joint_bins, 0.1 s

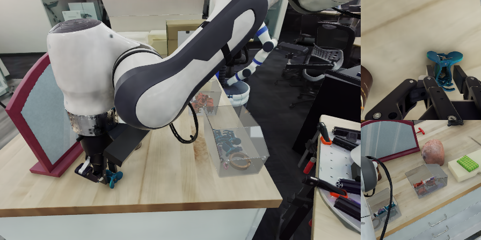R joints 23 53 24 -75 -30 130 42, 596 492 25, 13 3 -99, -23 97 0, 33. Camera 271 629 393, 48 -67 -56, -82 -57 -1

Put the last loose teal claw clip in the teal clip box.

128 128 128 128 128 128 127 0
